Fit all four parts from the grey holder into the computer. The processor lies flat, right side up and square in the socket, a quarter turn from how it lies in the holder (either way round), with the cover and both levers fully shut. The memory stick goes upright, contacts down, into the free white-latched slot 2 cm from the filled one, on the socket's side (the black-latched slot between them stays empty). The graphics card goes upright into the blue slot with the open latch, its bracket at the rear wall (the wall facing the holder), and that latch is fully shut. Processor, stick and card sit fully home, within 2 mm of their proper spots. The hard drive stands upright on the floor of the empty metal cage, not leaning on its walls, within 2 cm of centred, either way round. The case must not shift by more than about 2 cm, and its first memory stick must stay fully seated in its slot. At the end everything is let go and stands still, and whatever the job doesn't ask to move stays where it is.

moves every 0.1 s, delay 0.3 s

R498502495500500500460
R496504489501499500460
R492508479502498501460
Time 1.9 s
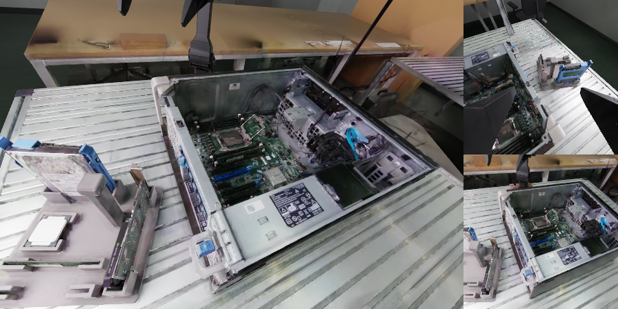C549 R475527331492563423401501511086

R490511472502497501475
R484519463502496501500
R480523458502496501500
R476529457503496501500
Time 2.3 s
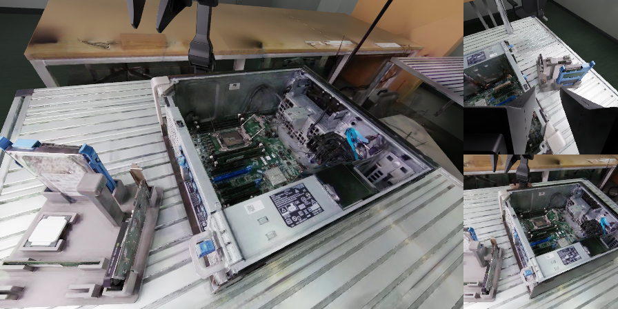C549 R473530326493565424401501510029

R475530458503495501500
R476531464502496501500
R477530469501496500500
R482524476501497500500
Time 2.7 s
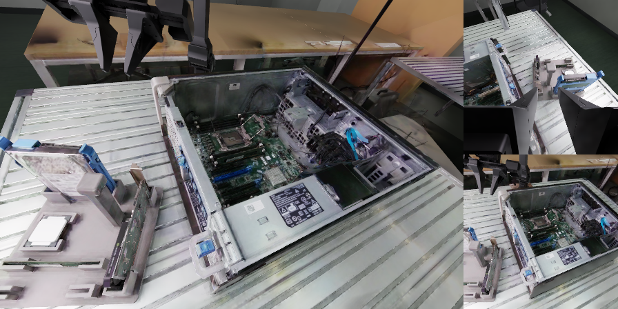C549 R465541310496568427400500505026

R485520481
R489513488500498501500
R491509492
R497503496
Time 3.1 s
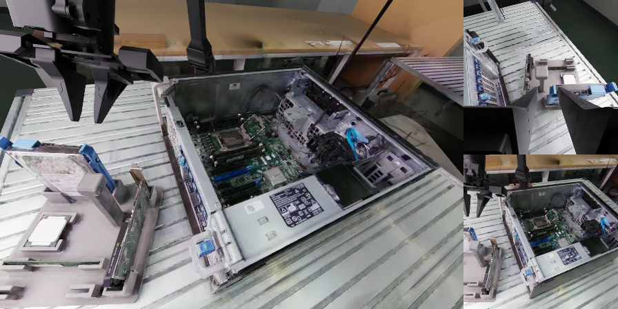C549 R457553299500570428400501500026

hold
hold
hold
hold
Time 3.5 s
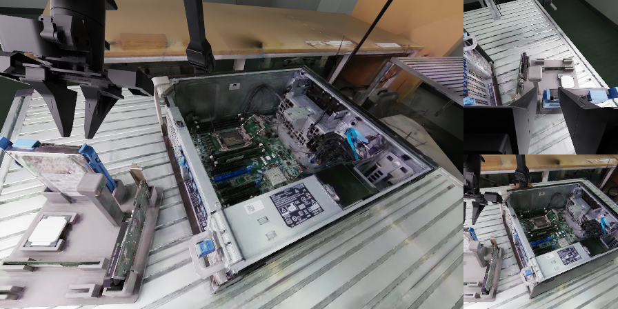C549 R454557296501570428400500499026

R499502500
R499503499
R500504499
R500503499
R500504499500499500500
R499505499
R500506499
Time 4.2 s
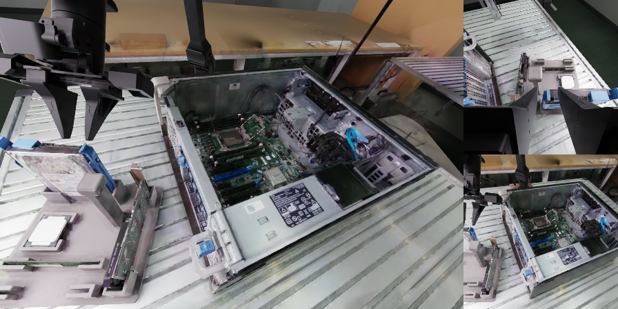C549 R454558295501570428400500499026

R500504500
R501504500
R501505500
R500505500
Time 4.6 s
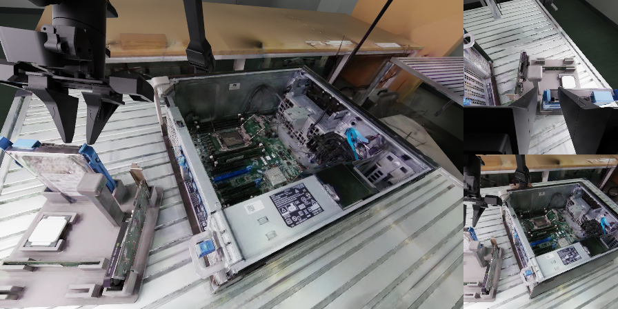C549 R454559295501570428400500498026

R500504500
R500505500
R500505500
R501505500
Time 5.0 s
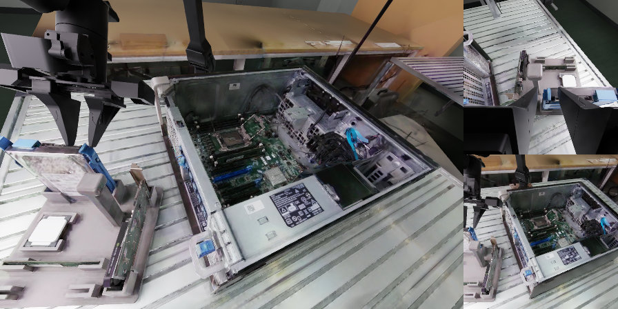C549 R454561295501570428400500498026

R500505500
R500504500
R500500500
hold
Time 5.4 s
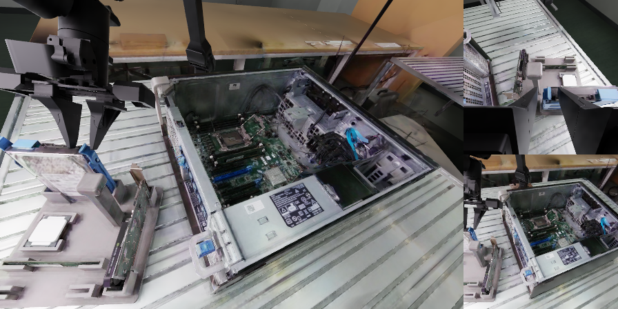C549 R454562295501569428400500498026

hold
hold
R500501500500500500473
R500501500500500500473
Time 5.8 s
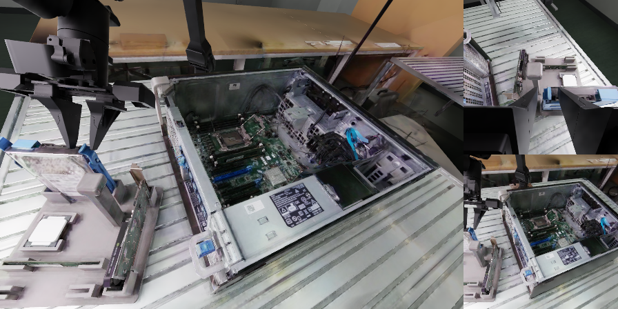C549 R454562295501569428400500498026

R500502500500500500485
hold
hold
hold
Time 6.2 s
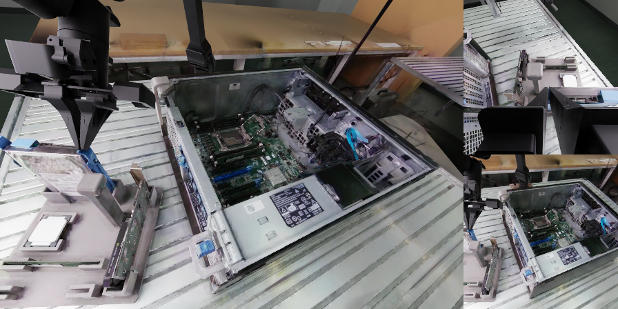C549 R454562295502569428400500498001

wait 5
R500498500500500503499
R500494500499500505499
R500492500499500506499
R499491500499501507499
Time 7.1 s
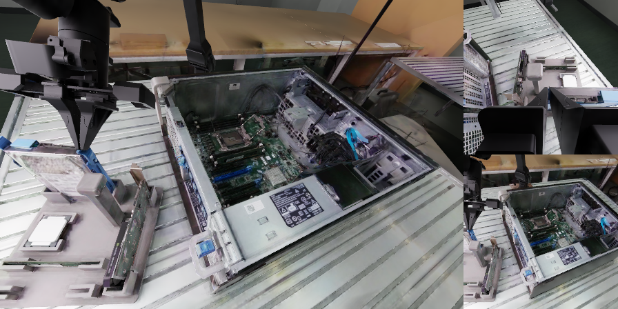C549 R454562295501569427400500498001

R499485500499501505499
R500480500
R500469499
R501462500
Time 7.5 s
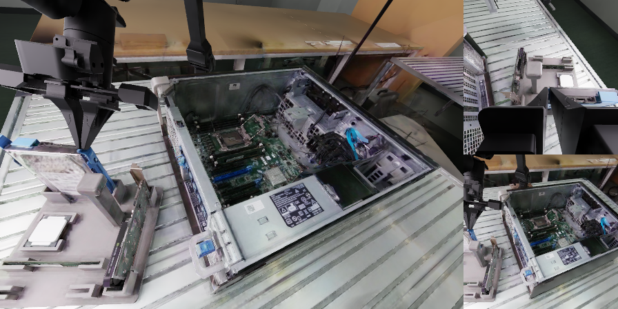C549 R454562295496570429400492498001

R503456502
R505455504498501499499
R510450509497503497499
R512446513497504496499
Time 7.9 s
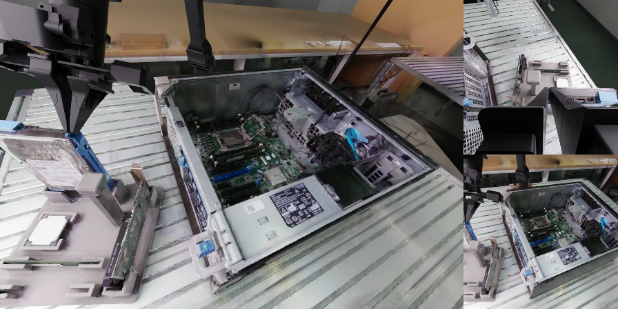C549 R454552295495570429400491498001

R516447517497504495499
R517448520497504495499
R517453520497504495499
R518459520497503495499
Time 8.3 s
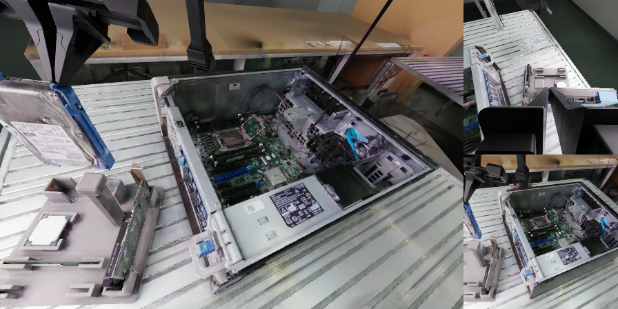C549 R458535299496570428400496502001

R521469513497501497499
R523476507497500498499
R528483497496498499499
R532488491496497500499
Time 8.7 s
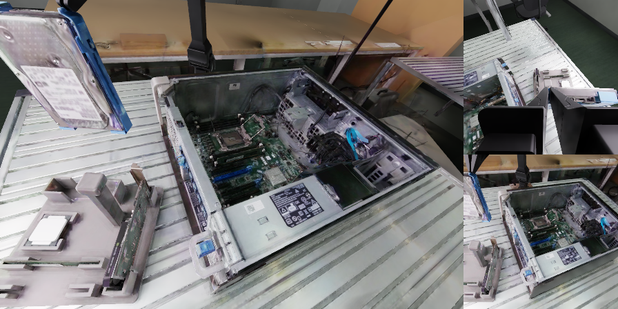C549 R465519305497569428400503507001

R540493485495495501499
R546495482495494501499
R549496483495493501499
R550495485495493500499
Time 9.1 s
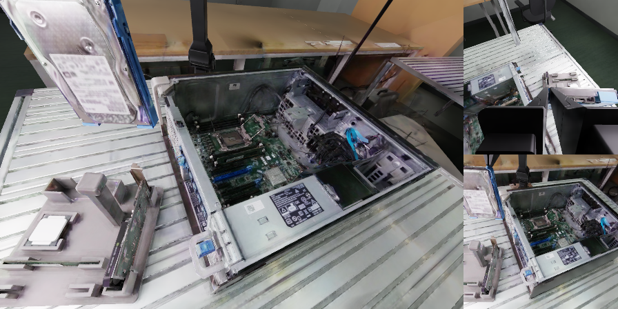C549 R477515304500567426400503504001

R551495488495493500499
R552494490494494499499
R552494493494494499499
R553495495494494499499
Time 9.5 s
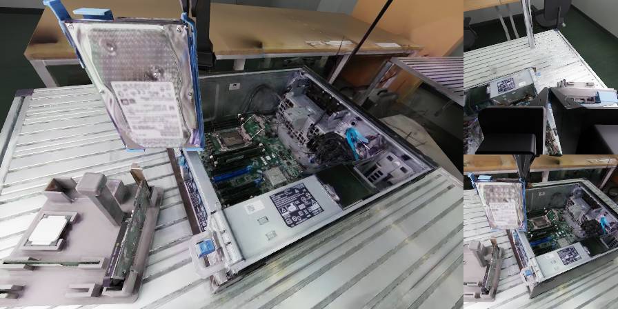C549 R497516297506564423400502494001

R552495498495494499499
R553495500495494498499
R553494503495494498499
R553493505494494498499
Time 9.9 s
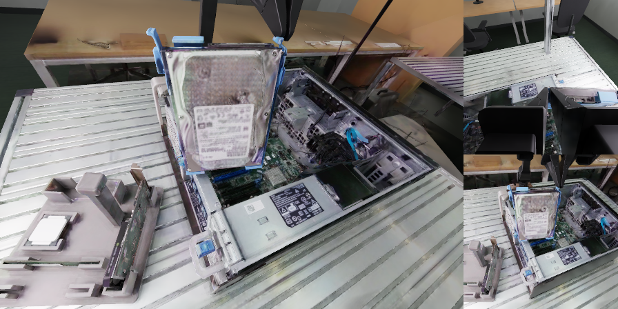C549 R518516294513559421401501485001

R553494508494494497499
R552494510495494497499
R551494513496494497499
R550493515495494496499
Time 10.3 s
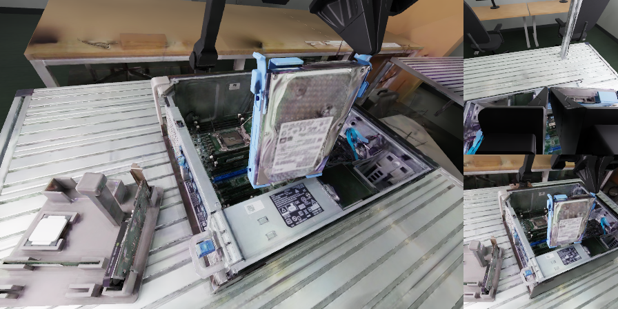C549 R540517295521555419403501476001

R548494517495494496499
R548494518496494496499
R543493519496495496499
R538493519496496496499
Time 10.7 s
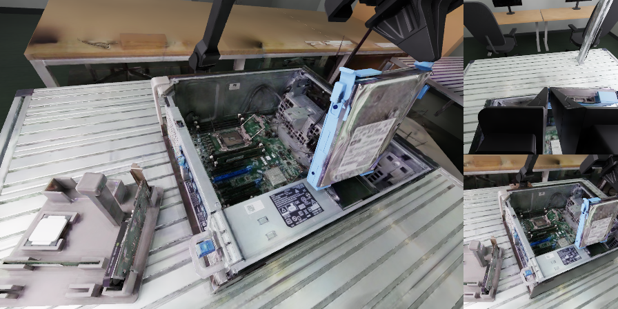C549 R561517300529551419405503468001

R530494516497497497499
R525493514497497497499
R516492510498498497499
R511493508498499498499
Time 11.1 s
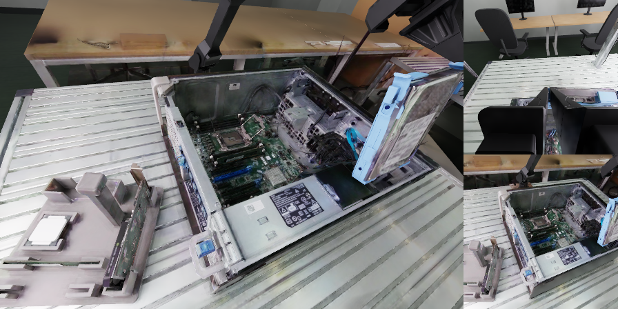C549 R578518308537547419408505461001

R504493504
R500493502
R499493501
R499492501
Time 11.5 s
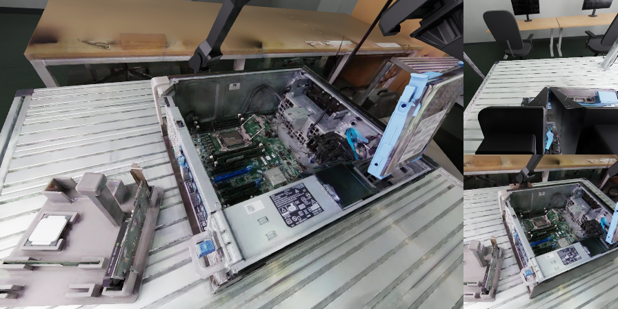C549 R585518311539545420409506459001

R499492501
R499492501
R499494501
R499496500
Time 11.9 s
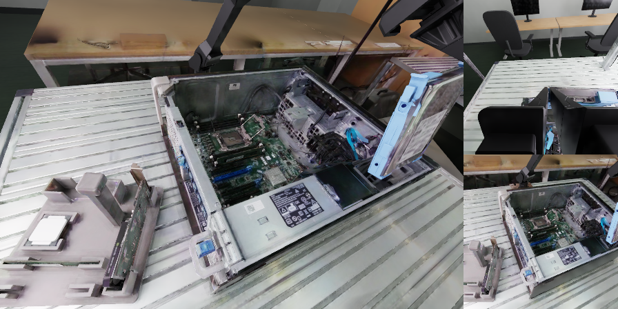C549 R585518311539545420409506459001

hold
hold
hold
hold
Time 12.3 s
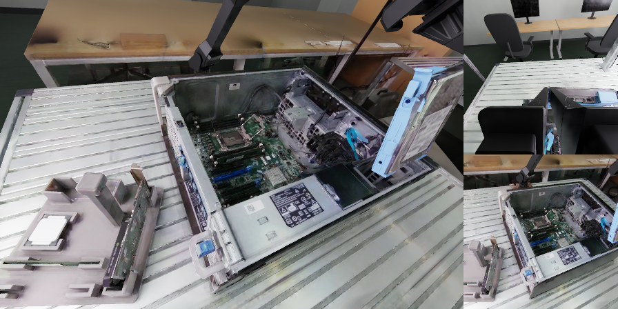C549 R584517311539544419409506459001

R499502500503498498499
R498503501505496498499
R498503499504497498499
R500503499
R501504498
R501503499501500501499
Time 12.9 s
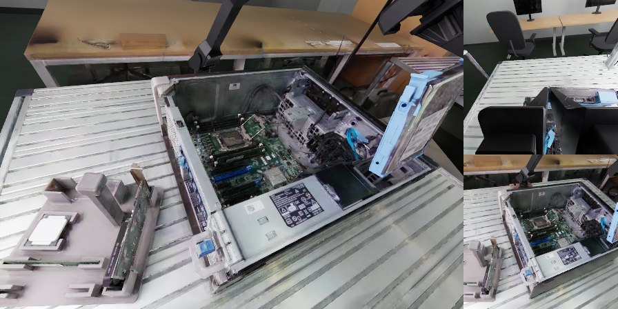C549 R584518311542546422410510457001

R500503499
R500503499
R501504498
R500503498501500500499
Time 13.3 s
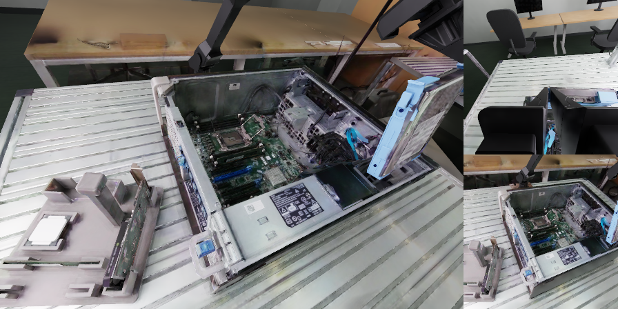C549 R584519311543548423410510457001

R500502499
R501503499
R499503498
R497500497501500500499
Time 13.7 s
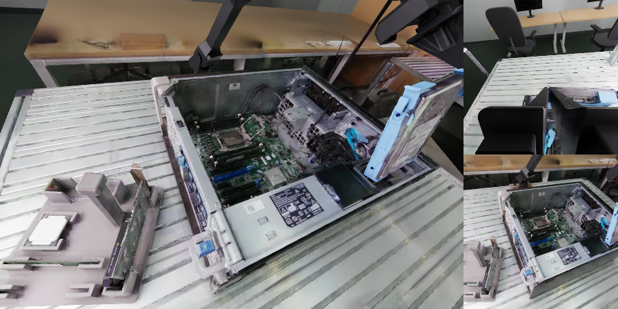C549 R584521310542548423410510457001

R496501497
R496499497500501501499
R498500498
R499500499
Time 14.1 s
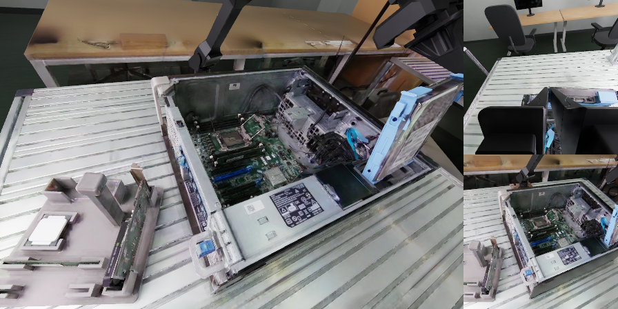C549 R584522310543549424411510457001

R501503500500501502499
R502503501
R502502501499501502499
R502503501
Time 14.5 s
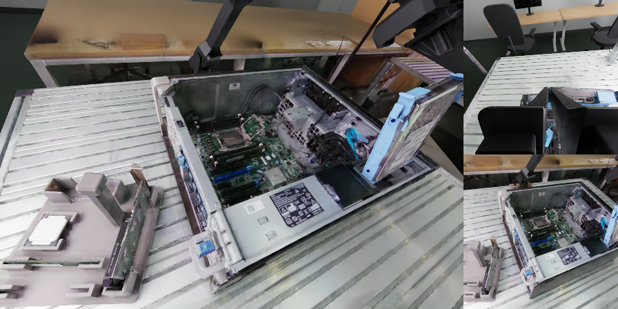C549 R583522309542550424410510457001

R503503501498501502499
R503503501
R502503501499501502499
R502502501499501502499
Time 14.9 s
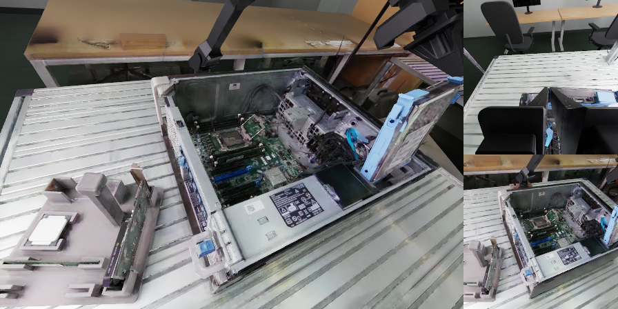C549 R584523310540550423410507458001

R503502501
R502504500499500502499
R503503501
R503503501500501502499
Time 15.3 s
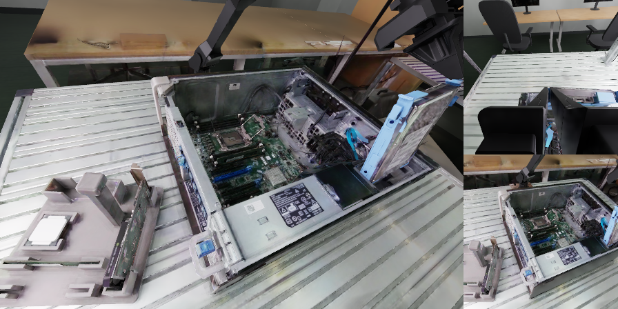C549 R586524310537550422409503459001

R502503500
R502502500499501501499
R503504500
R503503501500500501499
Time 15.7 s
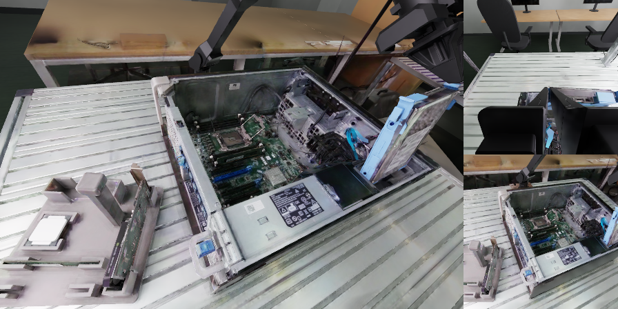C549 R587526311536550421409501459001

R502503501500500502499
R502504500
R503503500499501501499
R503504500
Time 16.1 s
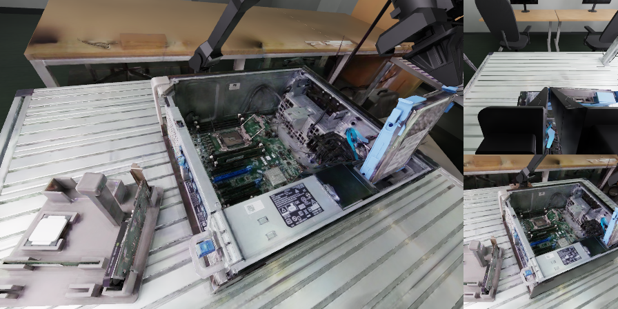C549 R588527311535550421409499459001

R503503501500501502499
R502502500
R500500500
hold
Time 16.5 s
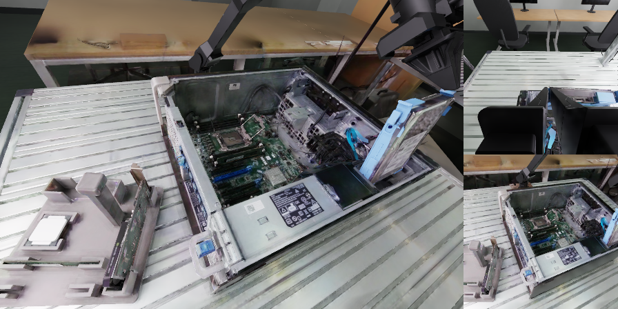C549 R589529311533550420408497460001

hold
R501507498
R503514496502500501499
R504525493504500503499
R506529493505500503499
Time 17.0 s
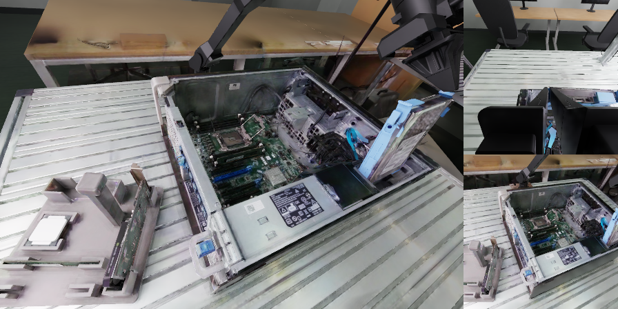C549 R589529311532551420408496460001

R506532492505500503499
R505533492505500503499
R503532492505500503499
R502532492505500503499
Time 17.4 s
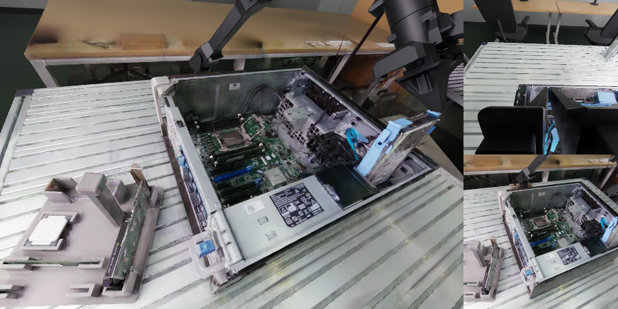C549 R591538309531556423409495460001

R502528493504500503499
R501525494503501503499
R500517495502501502499
R499513496502501501499
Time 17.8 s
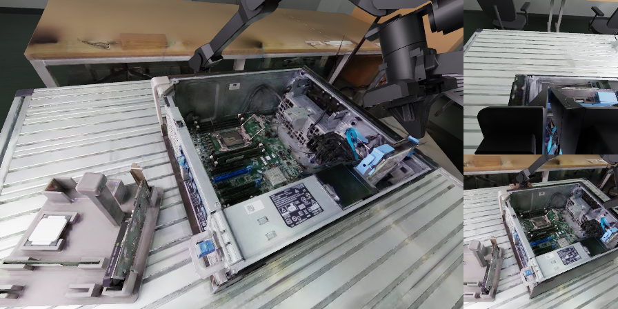C549 R593551307530562427409495459001

R499509496
R499509497502501501499
R499506498
R498502498
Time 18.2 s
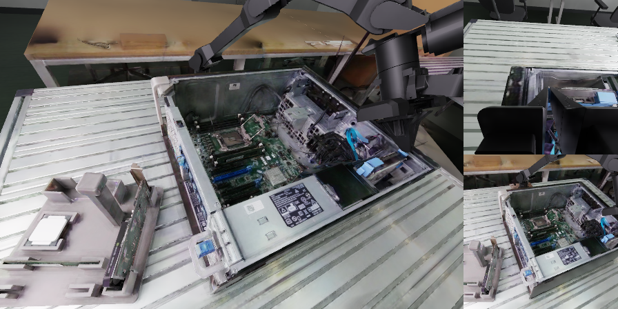C549 R594557306528564429409494459001

R498501498
R498501498
hold
R499501499
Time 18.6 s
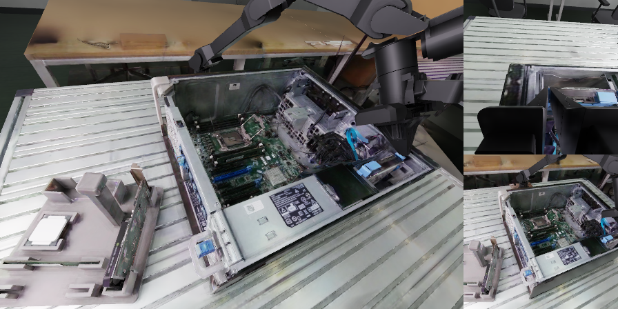C549 R594559305528566430409494459001

R498500498
hold
R499501499
R500504500
R500505499
R500506500
R500504500
R500503500
R500502500
R499504500
R500502500
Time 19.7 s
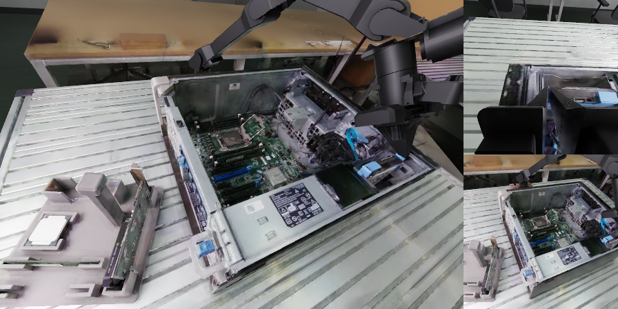C549 R594560305528565429409494459001

R499503500
hold
hold
hold
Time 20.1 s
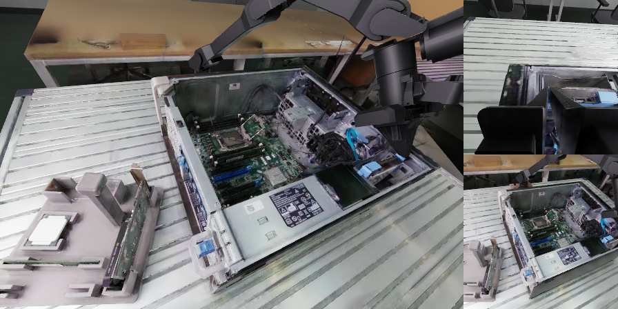C549 R594560305528565429409494459001

hold
R500501500500500500514
R500501500500499500513
R500500501500499500511
R502500501
